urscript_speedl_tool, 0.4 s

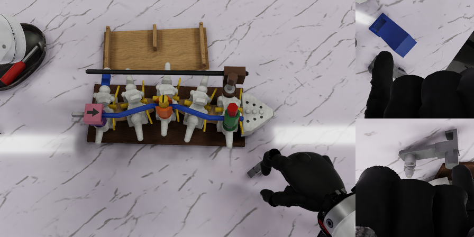R 154 631 112, -69 72 -2, -19 -20 -96, 28, tips -18 -123 208, -8 -156 201, -24 -125 103, -9 -127 94, 10 -120 89. L -461 616 320, -5 99 -15, -95 0 31, 29, tips -6 140 197, -1 170 189, -15 136 94, 0 135 82, 16 126 79. Camera 700, -2 93 36, 100 2 0

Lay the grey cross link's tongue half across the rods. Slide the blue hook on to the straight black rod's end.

speedl(in_tool([0.000, 0.000, 0.000, 0.00, 0.00, 0.00]), a=5) # right
rq_move(183) # right
set_thumb([0.000, 0.000, 0.000]) # right
set_index([0.000, 0.000, 0.000]) # right
set_middle([0.000, 0.000, 0.000]) # right
set_ring([0.000, 0.000, 0.000]) # right
set_little([0.000, 0.000, 0.000]) # right
speedl(in_tool([0.000, 0.005, -0.001, -0.01, 0.00, 0.00]), a=5) # left
rq_move(166) # left
set_thumb([0.000, 0.000, 0.000]) # left
set_index([0.000, 0.000, 0.000]) # left
set_middle([0.000, 0.000, 0.000]) # left
set_ring([0.000, 0.000, 0.000]) # left
set_little([0.000, 0.000, 0.000]) # left
